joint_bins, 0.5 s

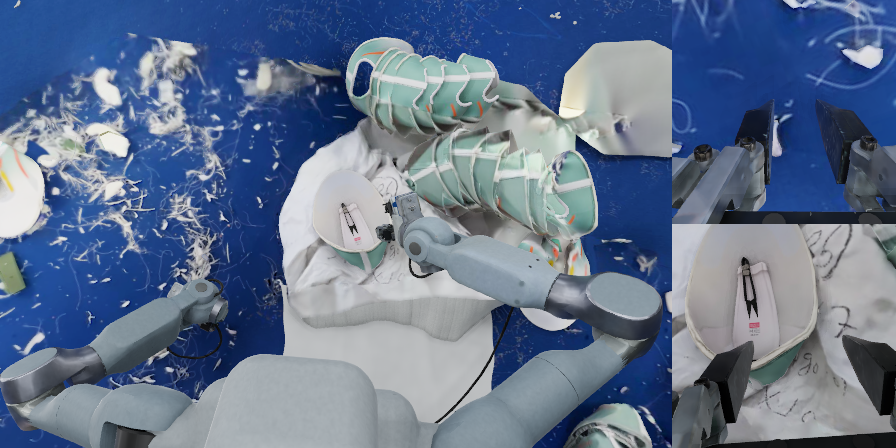R joints 20 40 -83 107 114 -26 39, 491 -146 262, 39 16 -91, 37 -93 -1, 60. L joints 54 -36 27 -96 -142 -21 -57, 254 295 37, 0 4 -100, 94 -35 -2, 27. Camera 73 -33 1529, 31 2 -95, 8 -100 1

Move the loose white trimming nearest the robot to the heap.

128 128 128 128 128 128 128 152 138 118 131 117 141 89 126 66
